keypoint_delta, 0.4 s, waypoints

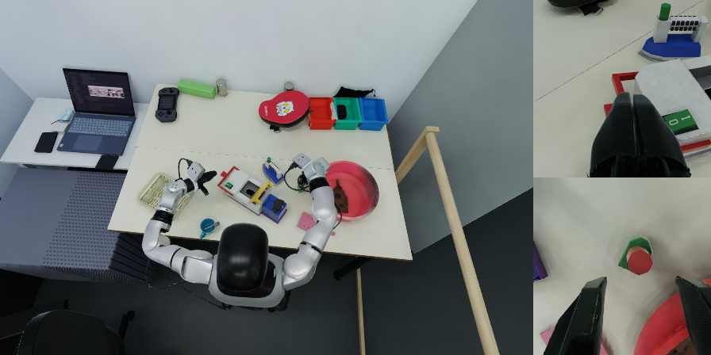R 168 974 505, -18 96 20, 76 0 65, 43. L -185 938 513, 71 34 62, 66 0 -75, 0. Camera 1083, 2 88 47, 100 -2 0

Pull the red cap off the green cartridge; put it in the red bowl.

R496537505499500498506499504 L500500500500500500500500500
